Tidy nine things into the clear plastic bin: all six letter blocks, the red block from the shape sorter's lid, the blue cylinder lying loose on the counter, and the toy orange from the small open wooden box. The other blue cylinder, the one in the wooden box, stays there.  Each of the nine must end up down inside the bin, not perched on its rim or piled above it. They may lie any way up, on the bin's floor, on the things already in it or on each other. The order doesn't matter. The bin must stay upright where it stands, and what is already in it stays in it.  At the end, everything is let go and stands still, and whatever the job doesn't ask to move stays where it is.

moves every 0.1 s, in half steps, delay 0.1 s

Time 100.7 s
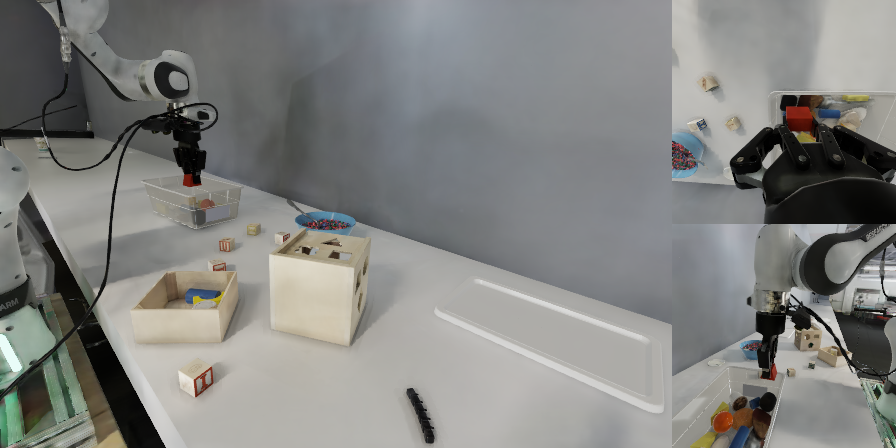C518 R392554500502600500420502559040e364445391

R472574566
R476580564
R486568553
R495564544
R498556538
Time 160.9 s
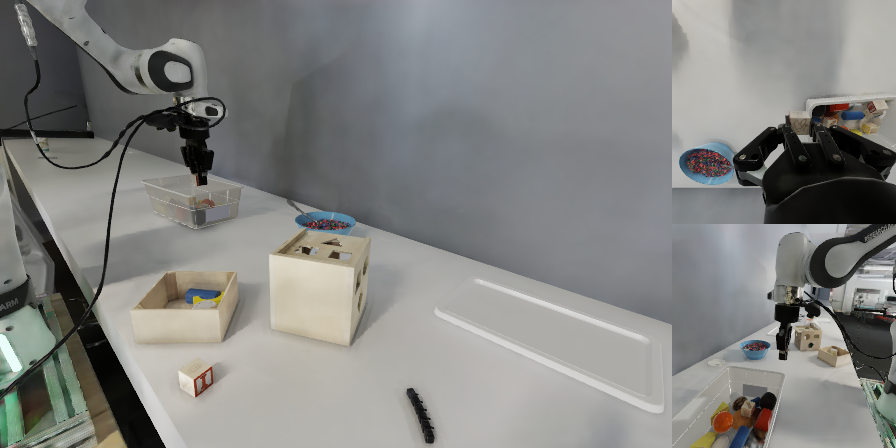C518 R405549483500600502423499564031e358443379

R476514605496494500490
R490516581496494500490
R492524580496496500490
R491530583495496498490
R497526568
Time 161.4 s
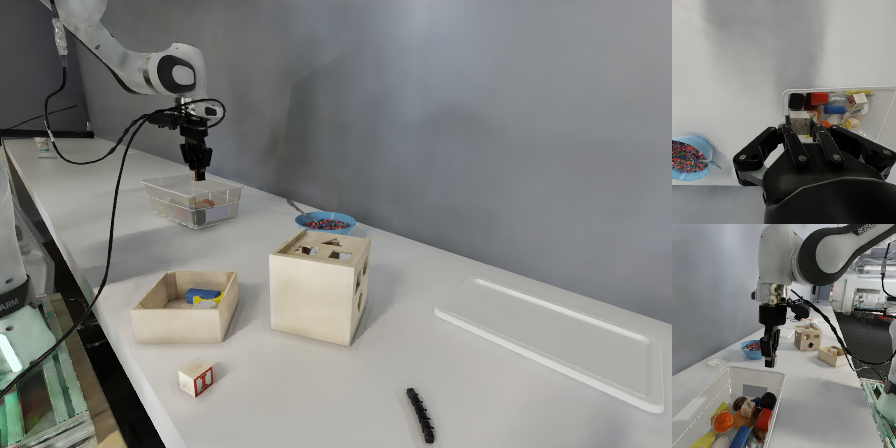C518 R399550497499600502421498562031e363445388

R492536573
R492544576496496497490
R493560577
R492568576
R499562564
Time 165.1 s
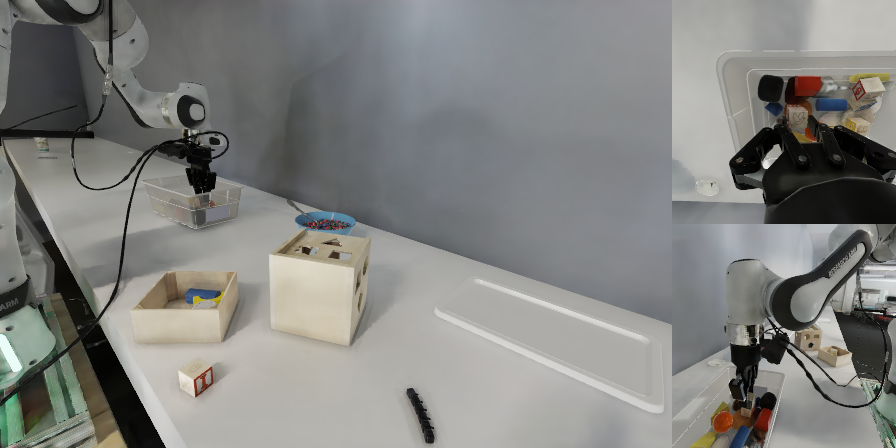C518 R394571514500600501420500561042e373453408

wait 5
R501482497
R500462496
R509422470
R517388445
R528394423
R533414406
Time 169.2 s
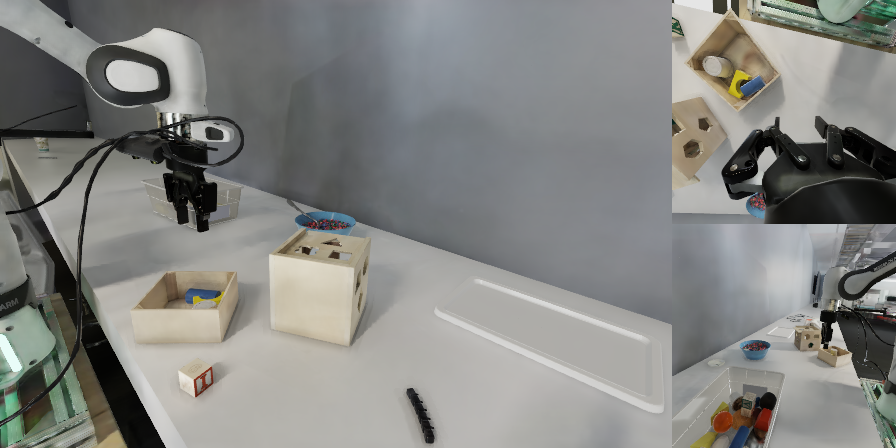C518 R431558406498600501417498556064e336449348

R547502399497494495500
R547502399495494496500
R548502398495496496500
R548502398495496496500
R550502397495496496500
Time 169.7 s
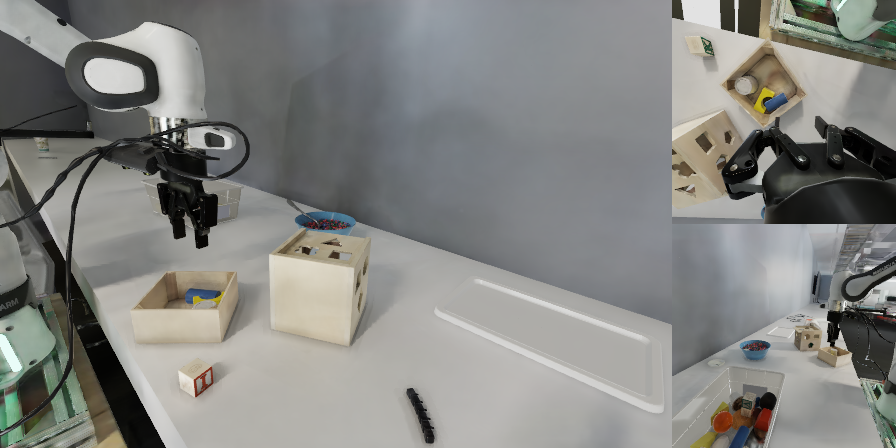C518 R436560390498600502416497555064e333450348

R554502395495496496500
R555504394495496496500
R558504390494496497500
R560506389492496498500
R560508386493496499500
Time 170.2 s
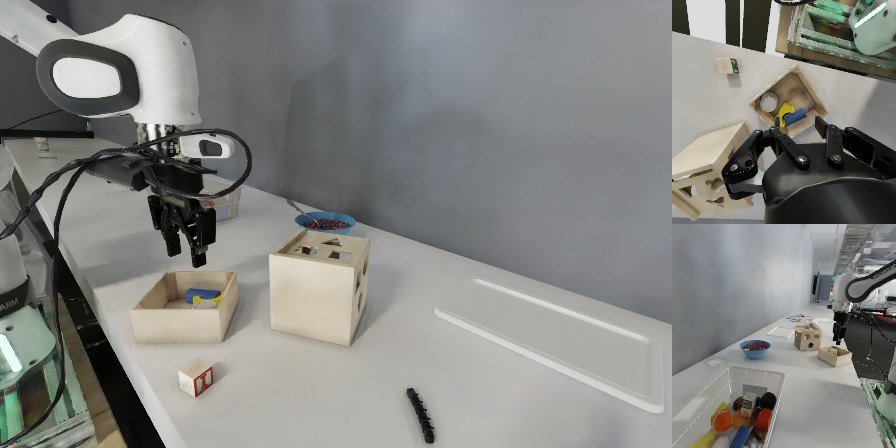C518 R441561374500600504416498554064e333450348

R562510385491496500500
R562514381491496500500
R560516382490496499500
R559520385488498500500
R556526387488498500500
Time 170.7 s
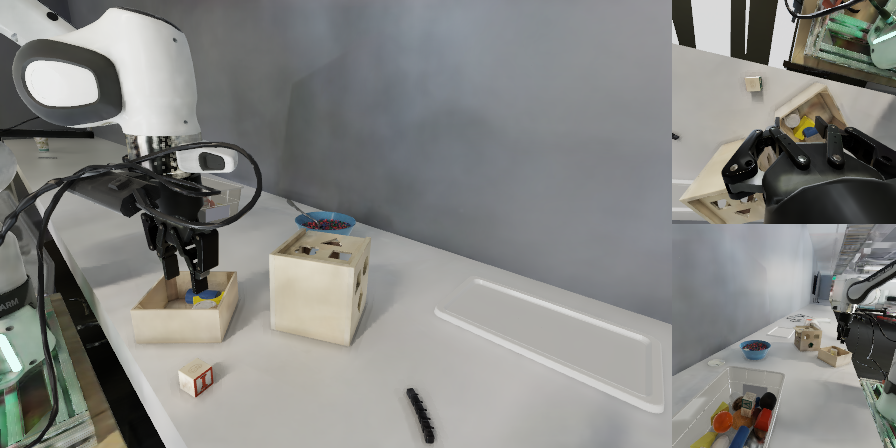C518 R447563359500600505415497553064e338448349

R553528393489496501500e582480521
R544522411489496501500
R541522422489496501500
R539520435488496500500
R538520440488496500500
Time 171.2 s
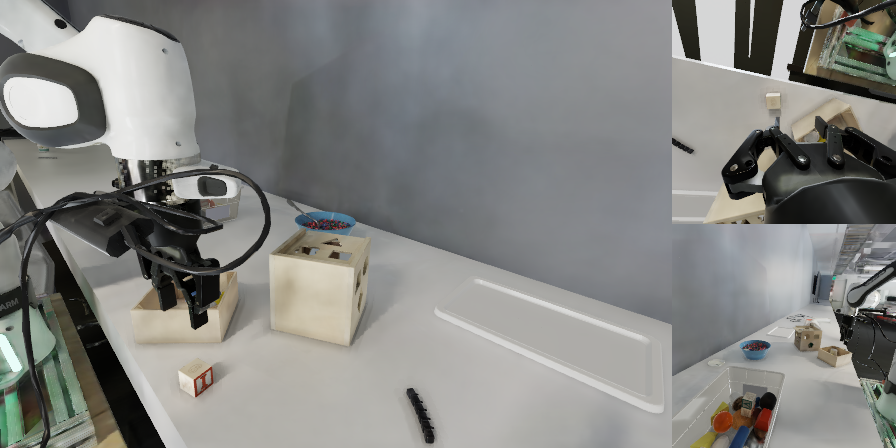C518 R452569346500600505415498552064e347446350

R536518446489498501500
R534514449489498501500
R532512455491498500500
R532512459493498499500
R530512463493498499500
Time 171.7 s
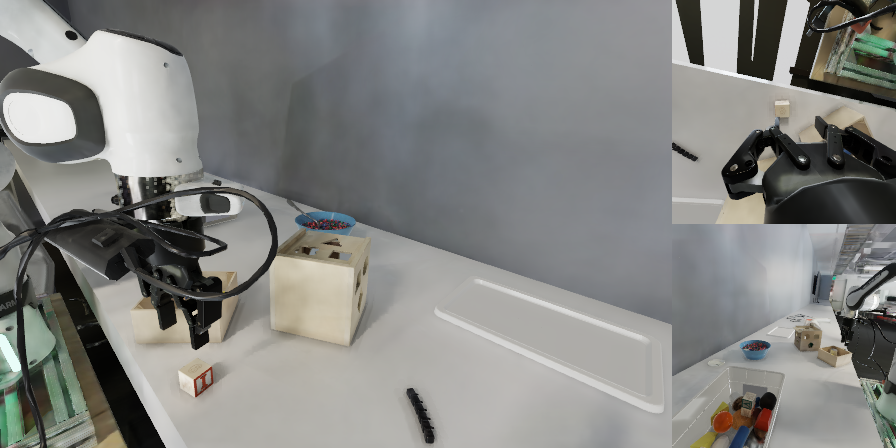C518 R453572342500600503415498552064e352445351

R530512463494498501500
R528510464494498501500
R527504467493498499500
R526500469493498499500
R527498474493498499500
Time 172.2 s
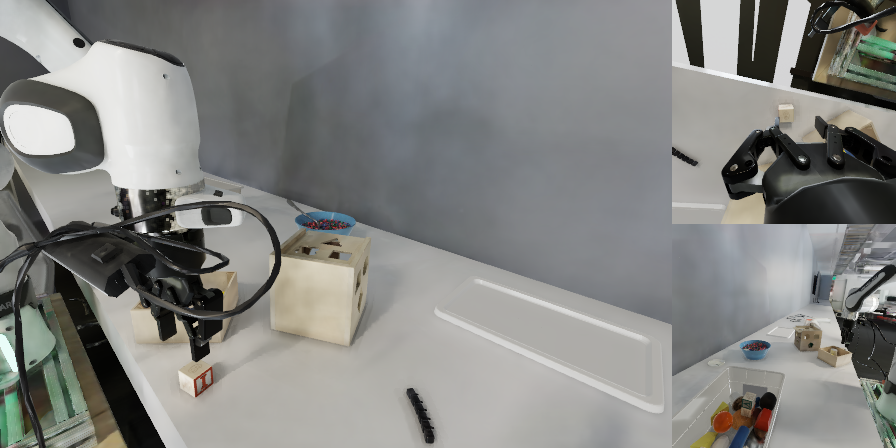C518 R454574340499600503415498552064e355445352

R525496475493498499500
R525496475495498498500
R525496475
R521498479
R513500486
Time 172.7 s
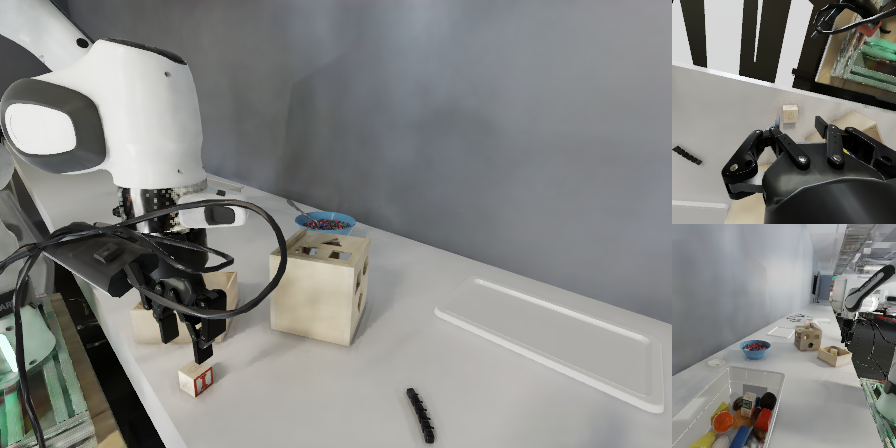C518 R456574337500600501414500551064e357444353

R508502493
hold
hold
hold
R497498502
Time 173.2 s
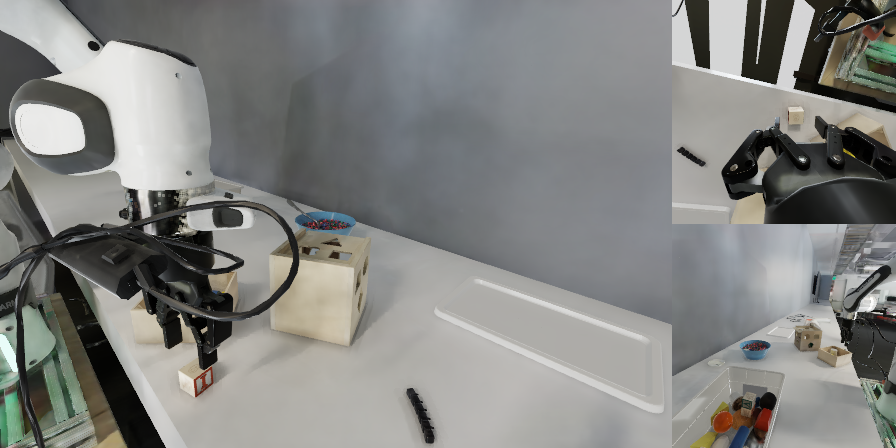C518 R458574336500600500414500551064e359444354

R497498502
R497498504
R497498504
R497498504
R497498504
R497498504
R497498504
R497498504
R497498502
R497500502
R497500502
R496502500
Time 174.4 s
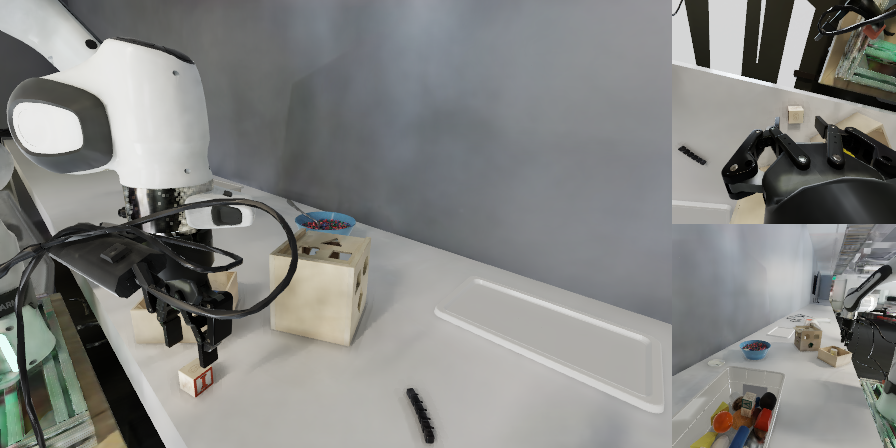C518 R458574337500600500414500551064e359444354

hold
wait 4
R504520500498502501500
R508540502498506501500
R512556500
R515566498
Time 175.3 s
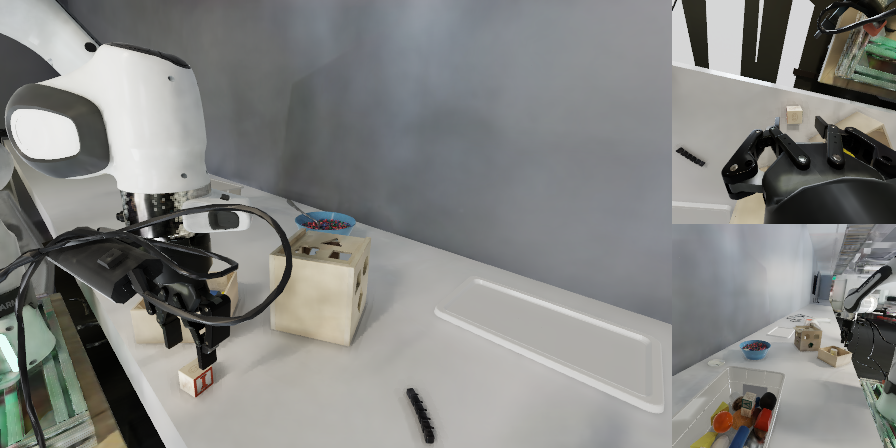C518 R457576337501600502415500553064e360444355

R515566494
R513560490493498504500
R510546490493498504460
R509534491495498503460
R510522492494500501460
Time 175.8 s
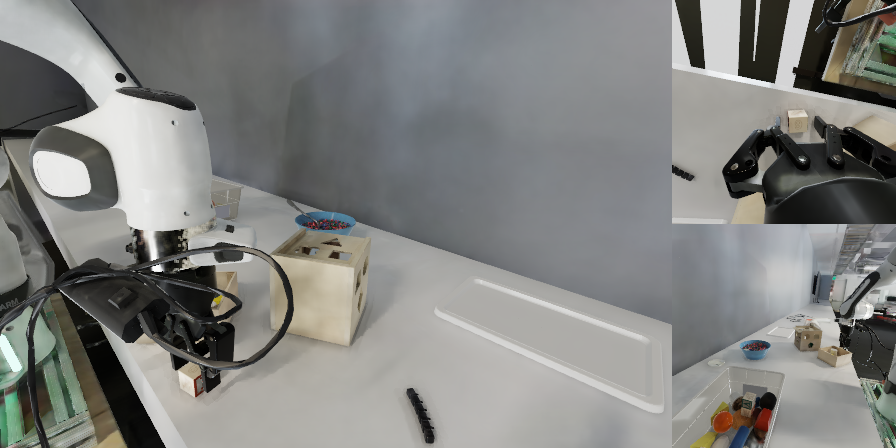C518 R458585338500600502415499553056e369444359

R508516493496500500460
R507508496496500500460
R503506498497500502469
R498486501497498502469
R494466501497498502469
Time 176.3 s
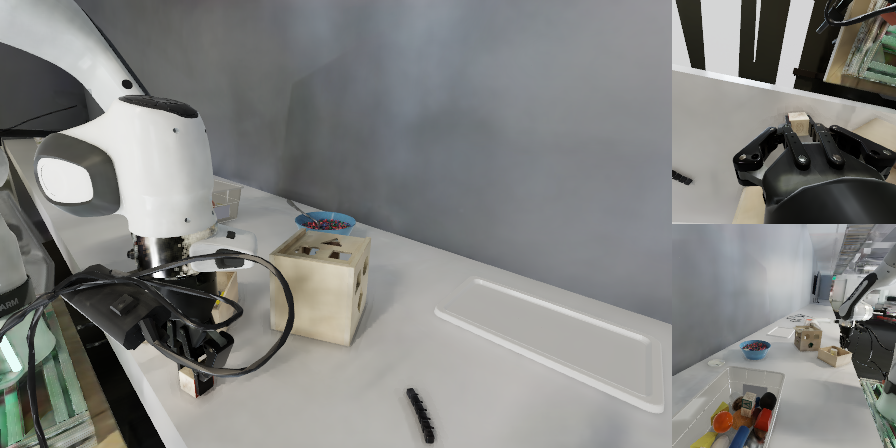C518 R458586337500600501415500553031e369444359

R497424502
R499386503
R503398501
R503426498
R499460498
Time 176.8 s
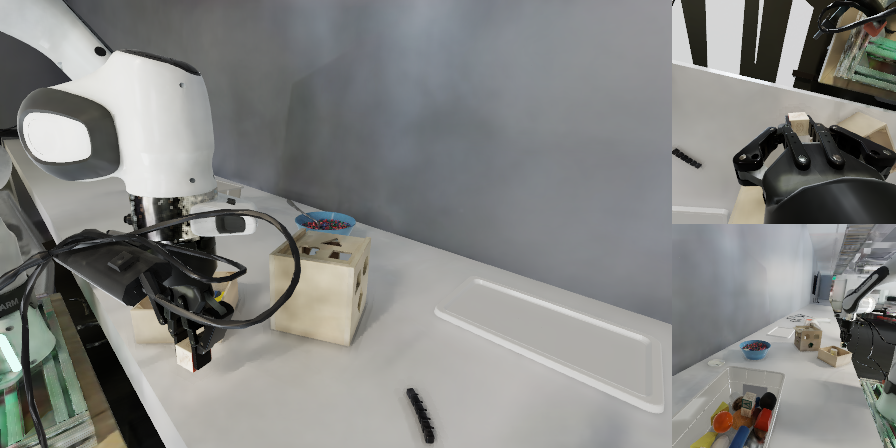C518 R458575338500600501414499551031e361444355

R496484497
R497496499495504503490
R499498498493504504490
R498500497495502503490
R500500496
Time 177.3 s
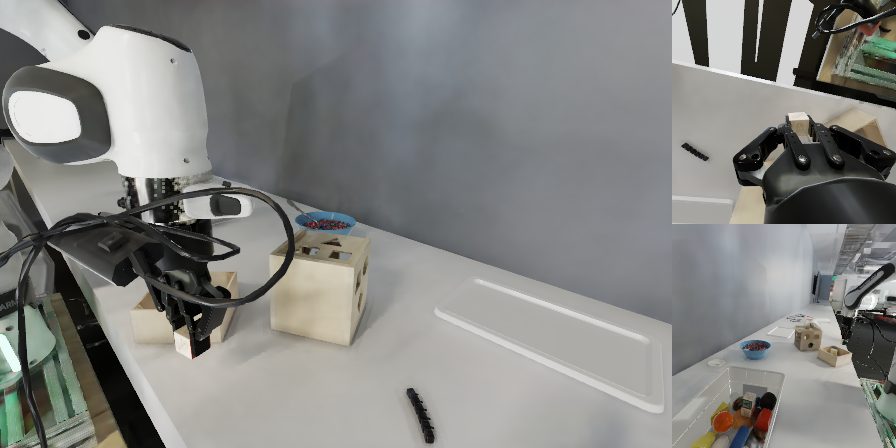C518 R458571338500600501415500552031e356444353

R501500493
R502500495
R502500495
hold
hold
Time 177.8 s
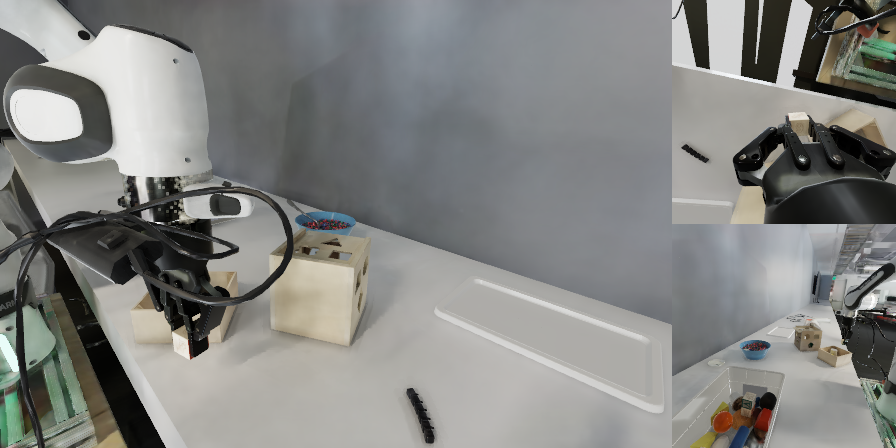C518 R457571337500600500415500553031e356444353

hold
R503500501
R501498502
R490484526
R478470551
R471458571
R463452587
R453454592506502494490
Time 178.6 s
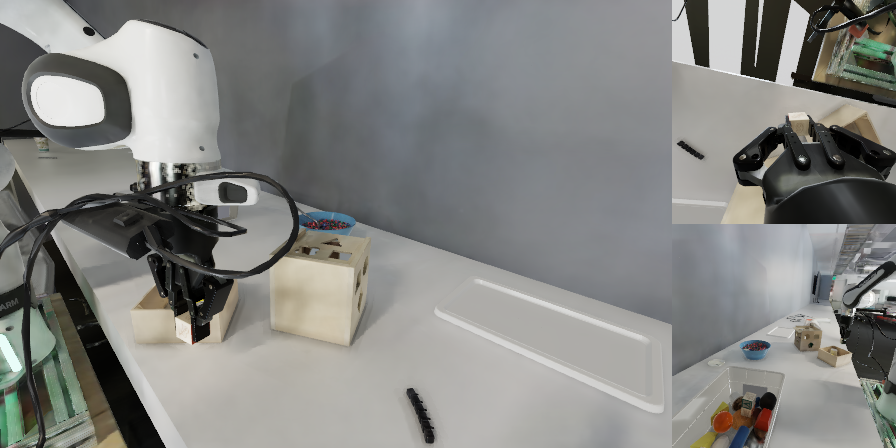C518 R456567344497600497415499553031e352445353

R449458593506502494490
R445464595506502494490
R445470595506502494490
R445474595506502494490
R444478597506500494490
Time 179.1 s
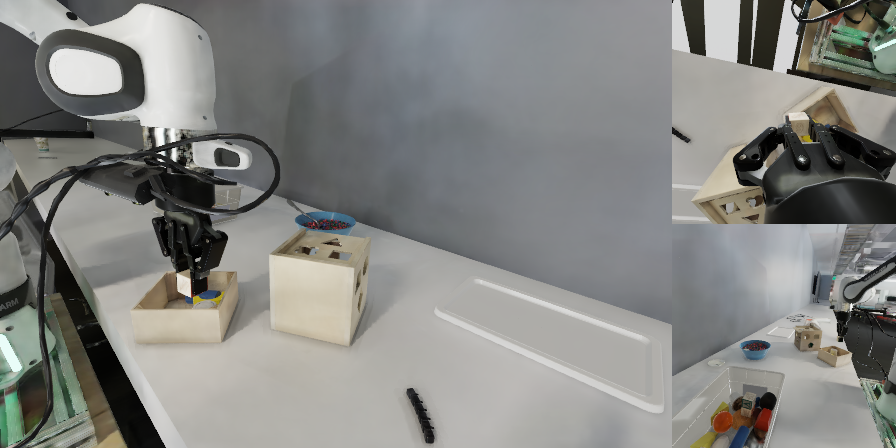C518 R449561360498600497416500554031e341447351

R445482599507500496490
R445484604509500495490
R446488608510502497490
R444490609511502499490
R444492609511502499490
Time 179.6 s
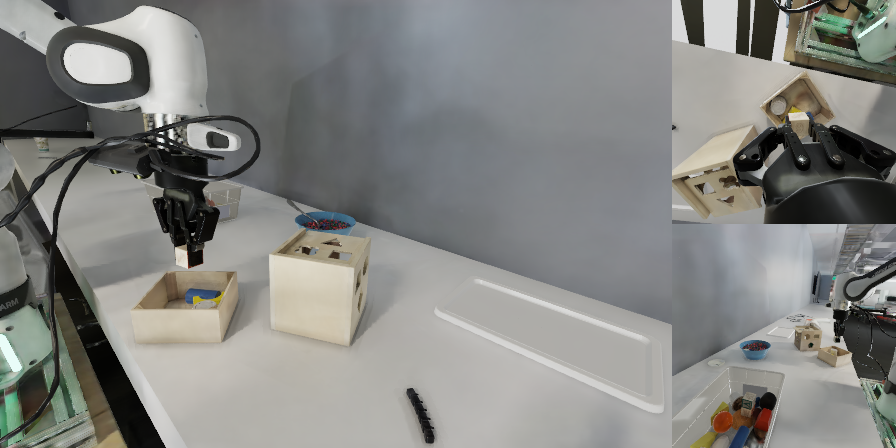C518 R442558376499600496416502554031e334449349

R444492609511502499490
R445492606509502500490
R444492605509500500490
R444492605509500500490
R443494603509502500490
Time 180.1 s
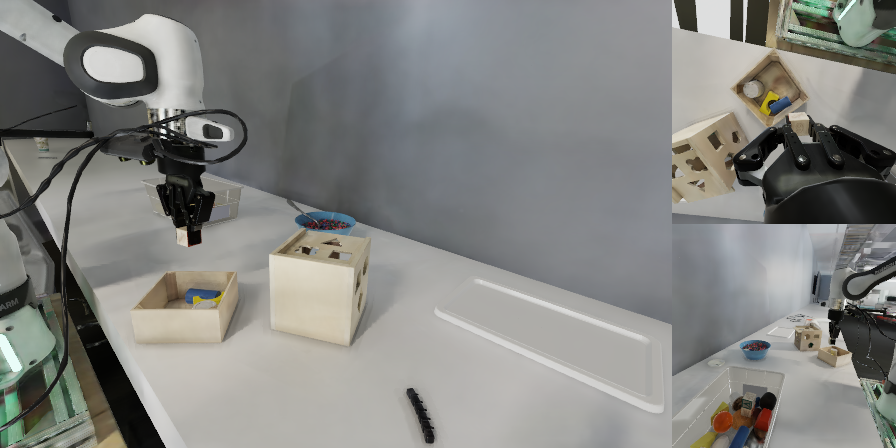C518 R434556394500600496416502555031e332450348

R444494602509502500490
R443494600508502502490
R443494600508502502490
R445494599508502502490
R447492598506502503490
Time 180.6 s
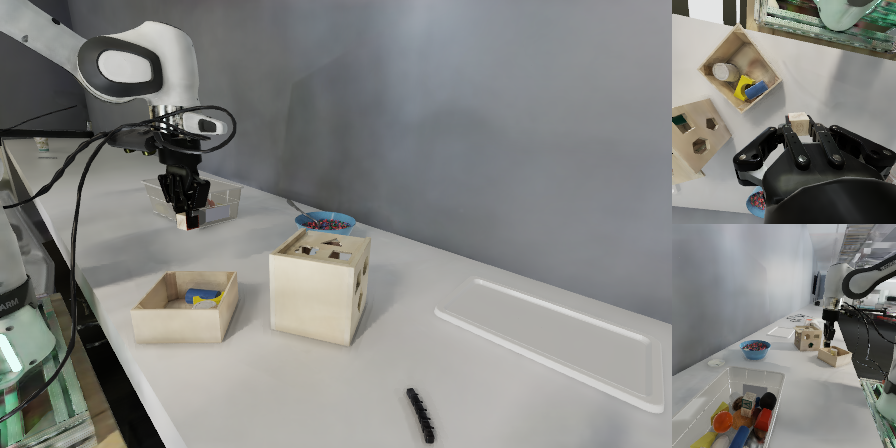C518 R427555410501600497417502555031e333450347

R451492598506502503490
R455490600506502503490
R456492602506502503490
R457492604505502504490
R460494605505502504490
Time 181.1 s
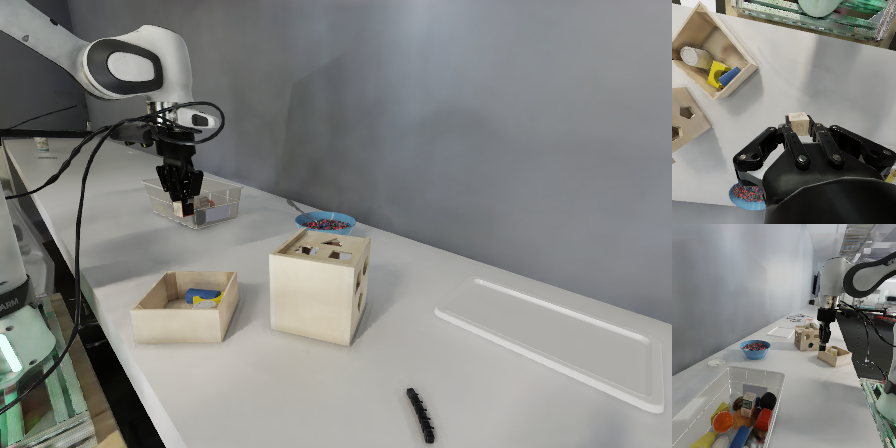C518 R417553427501600498417502556031e336449348

R461494606505504504490
R462496608505504504490
R462496608506504503490
R462496608506502503490
R460496609506502503490
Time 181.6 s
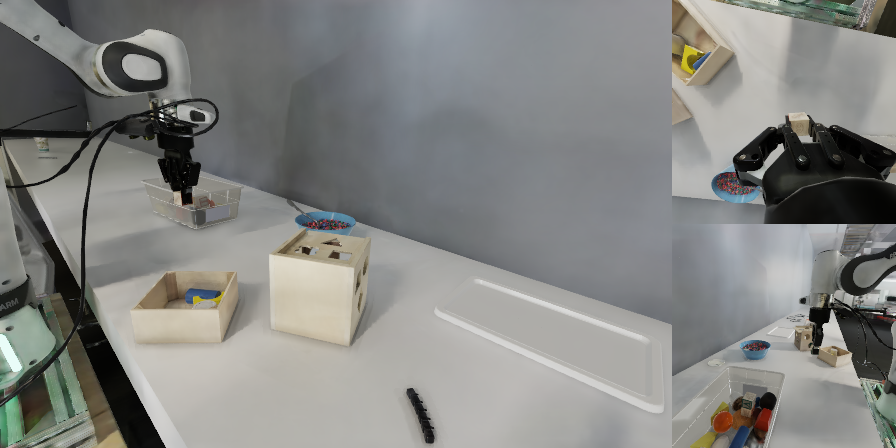C518 R410552444502600498418503557031e341446355

R459494607505502504490
R459494607505504504490
R460494609505504504490
R460496609506504506490
R460496609506504506490
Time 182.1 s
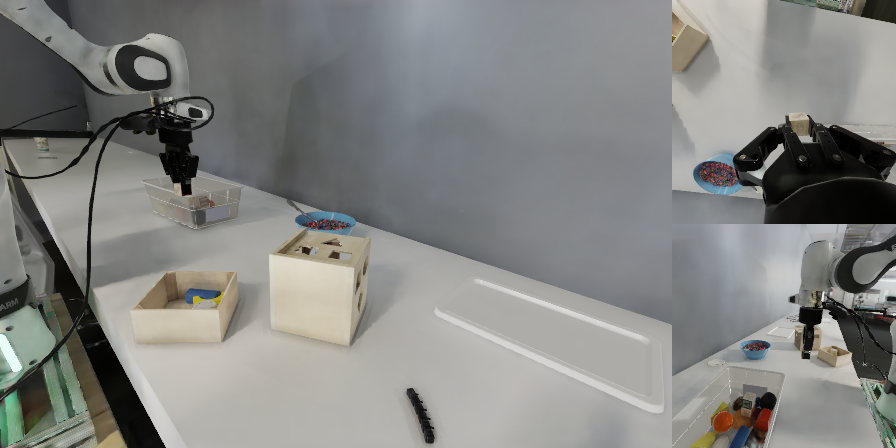C518 R403551459502600497418503557031e347444362

R460498609506504506490
R460498609506504506490
R458498610505504504490
R458498610505504504490
R460498609505502504490
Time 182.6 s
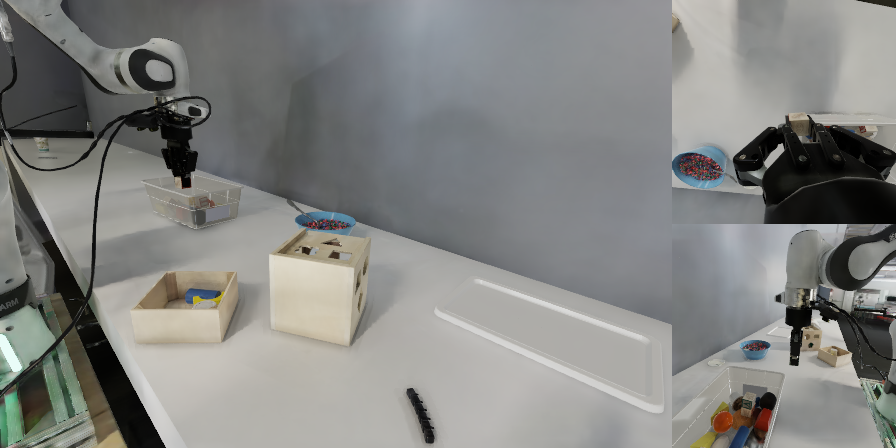C518 R396550476501600498419502558031e353443373

R461498606
R463500607
R464500605
R464502605501502502490
R464504605
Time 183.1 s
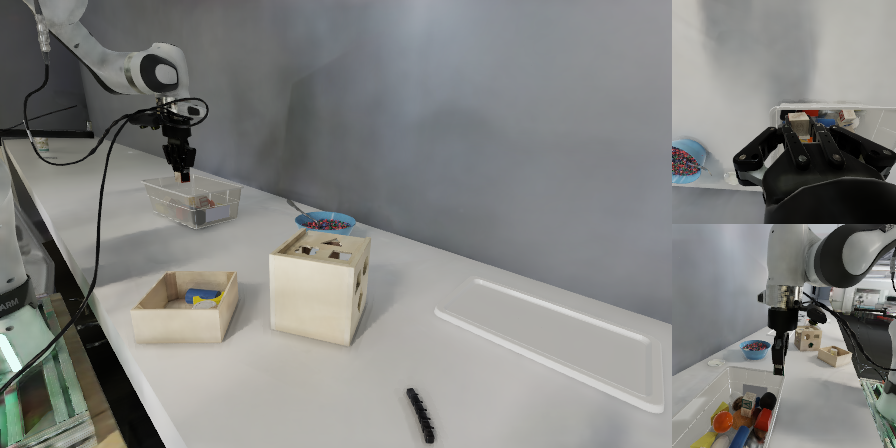C518 R388550494500600500419500559031e359444384

R466504604
R465504602498504501490
R465506602
R463506603
R474504576
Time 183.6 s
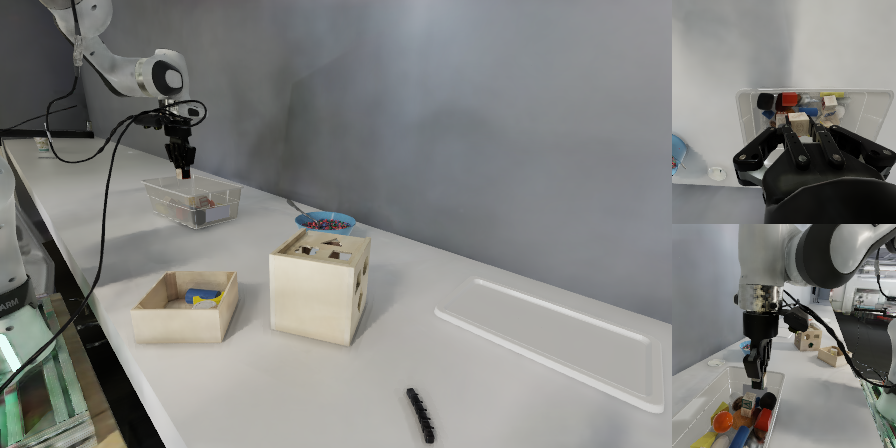C518 R380551513500600500420500560031e366448399

R474508576
R474510581
R468512591
R472510573
R472520573
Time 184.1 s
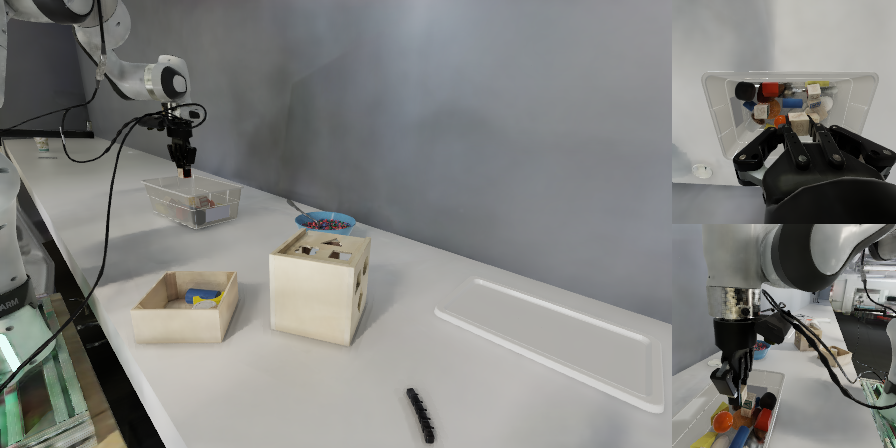C518 R375553524500600500420500560031e369453409

R473528575
R474540576
R475548574
R481542556
R489542543
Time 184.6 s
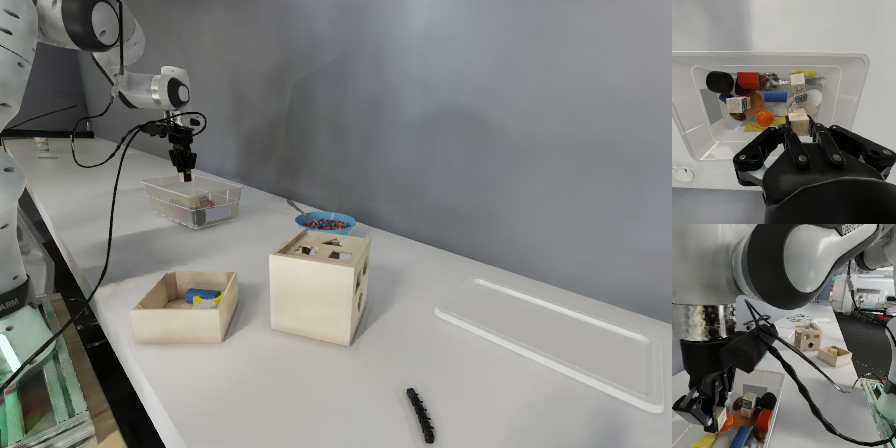C518 R370561537499600499420499560031e372461421

R495536532
R497532527
R495528524
R494520522
R496516518
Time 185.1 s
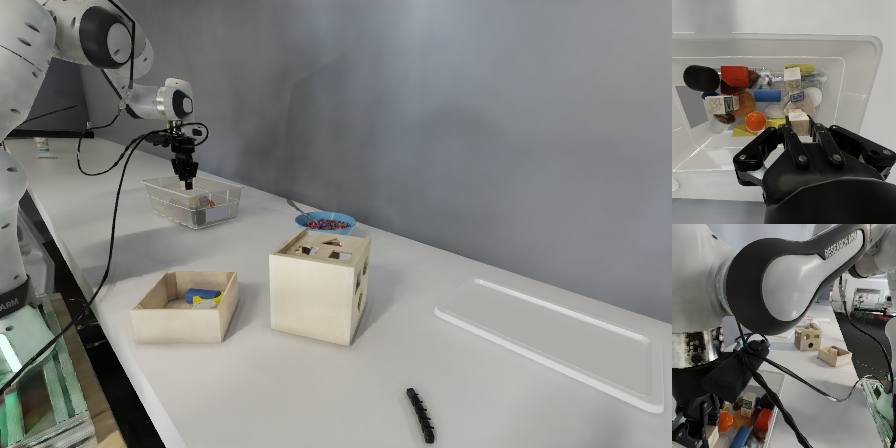C518 R369568540498600497420500560031e373466426

R498514513505500497490
R499514510505500497490
R498516505505500497490
R498516501
R497512499
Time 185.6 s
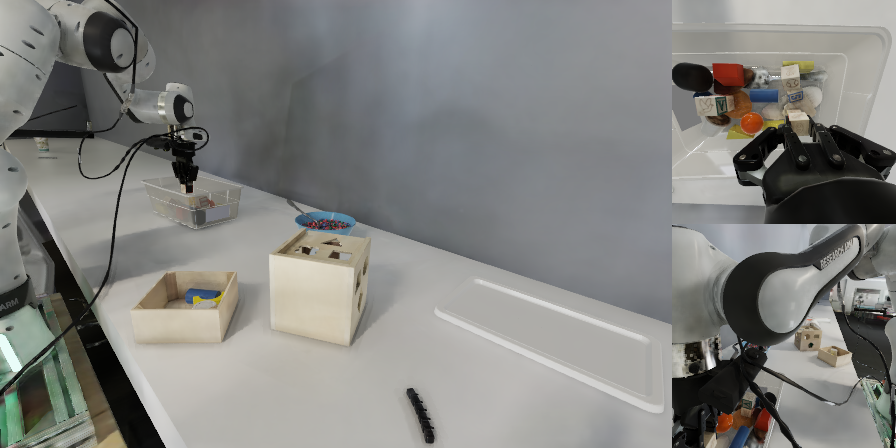C518 R369570540498600498420499561031e373467427

R497508499
R498502501504500495490
R498500501504500495490
R500498500503500496514
R501496497501500497511
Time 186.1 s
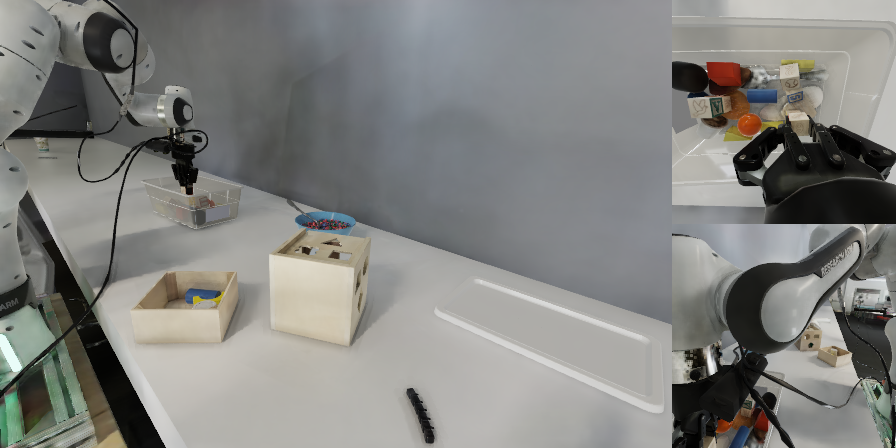C518 R368572541499600499421499561031e372467428

R502494495501500497511
R503492494501500497505
R502494495
R502496495
hold
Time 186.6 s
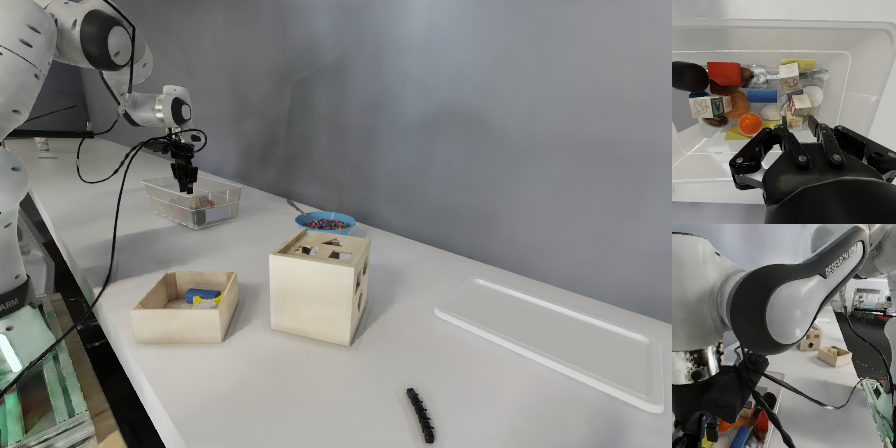C518 R368571540500600500421500561042e372467427

hold
hold
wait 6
R499476503
R499450503
R499410503500500500540
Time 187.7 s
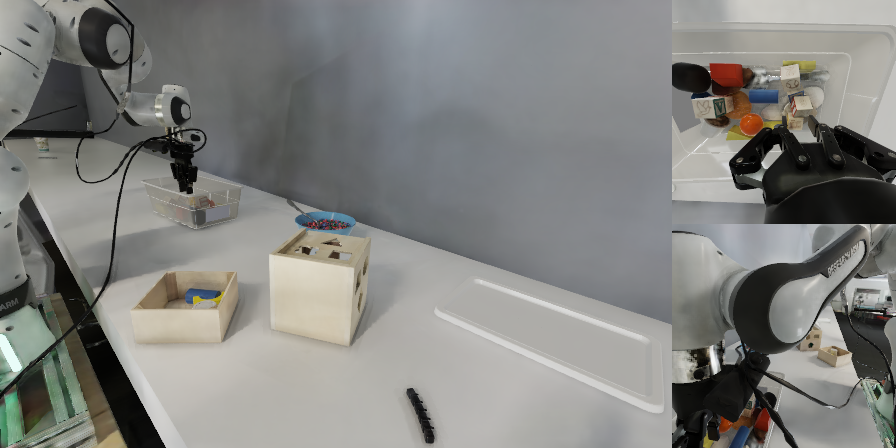C518 R369570540501600501421500561042e371465426

R497376499498500501540
R495356496497500504540
R490350494496498505533
R487394493497498506524
R486442496495496507514
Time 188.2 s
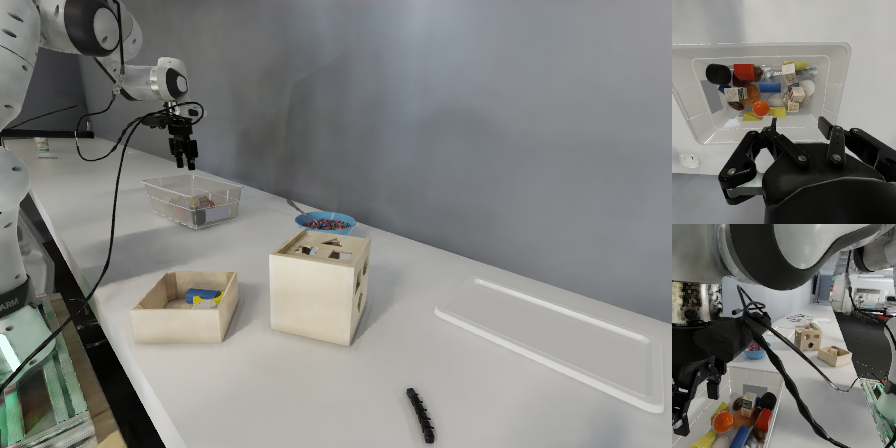C518 R370547541504600502422502562083e369461422

R486482496495496507500
R487502498493494508500
R487506498494494510500
R487506501496494509500
R490504503498496508500
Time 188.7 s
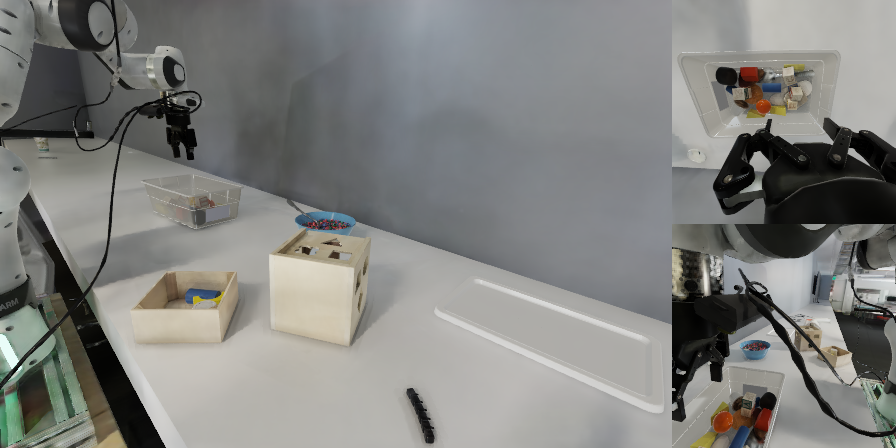C518 R369544540502600501421501561087e368460420

R496500505498498505500
R498498505
R500498504
hold
hold
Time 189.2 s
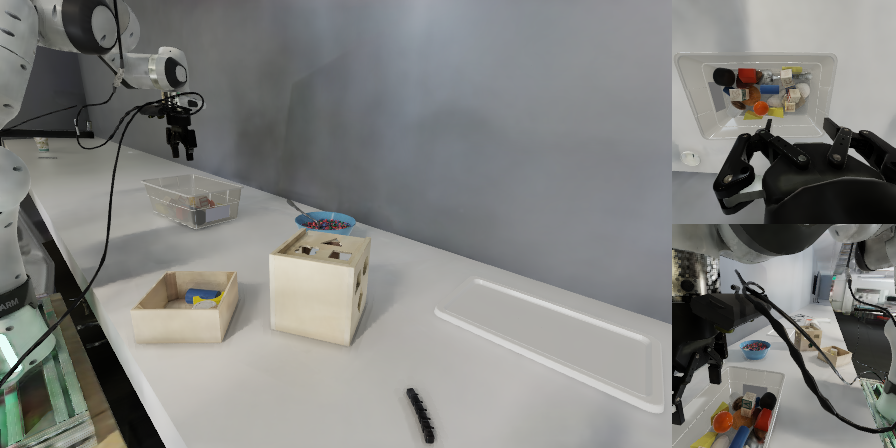C518 R369544541500600500420500560087e369461421

hold
hold
hold
hold
hold
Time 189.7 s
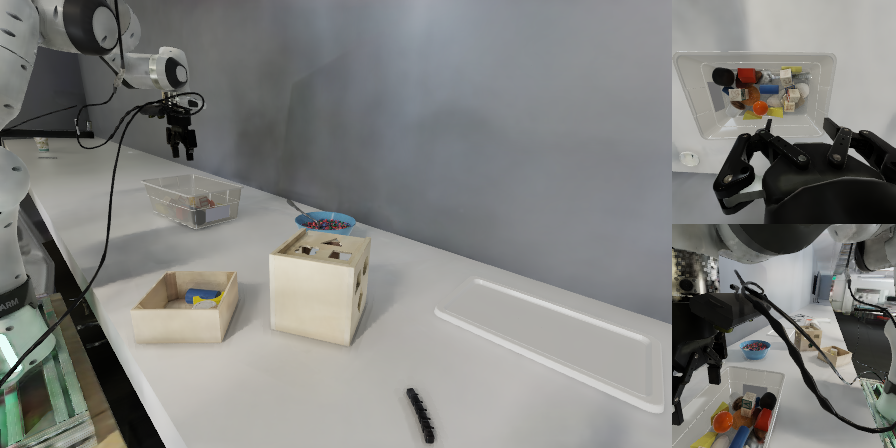C518 R368544541499600500420499560087e369461422

hold
hold
hold
hold
hold
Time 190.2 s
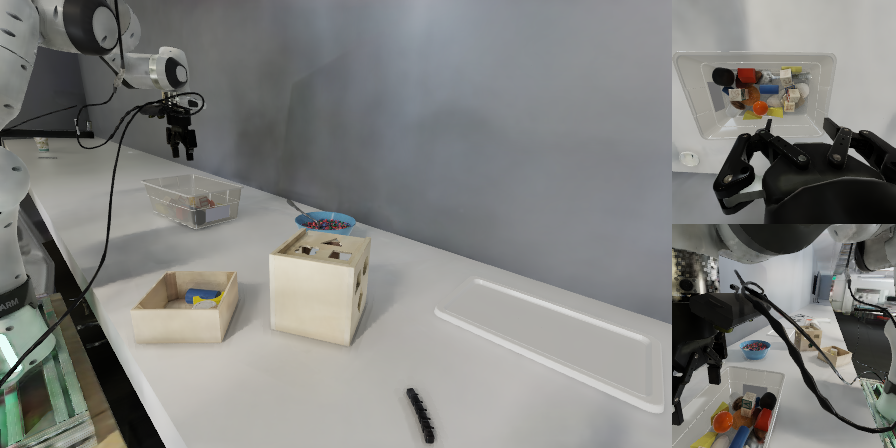C518 R368544541499600500420499560087e369461422

hold
hold
hold
hold
hold
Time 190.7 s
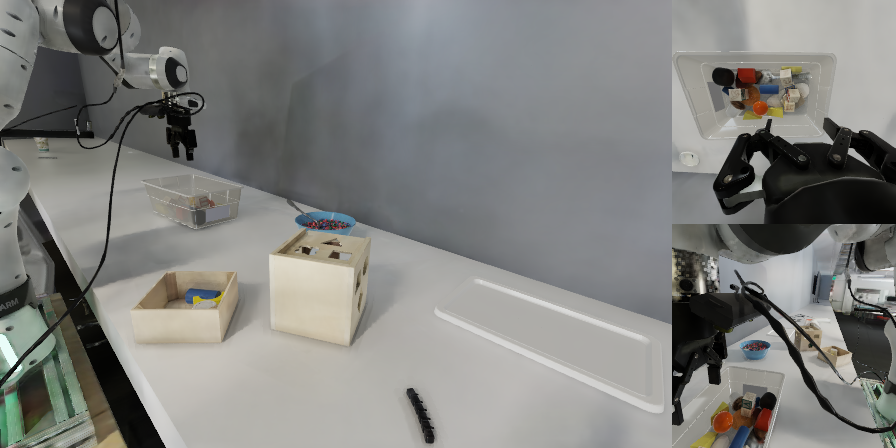C518 R368544541499600500420499560087e369461422

done
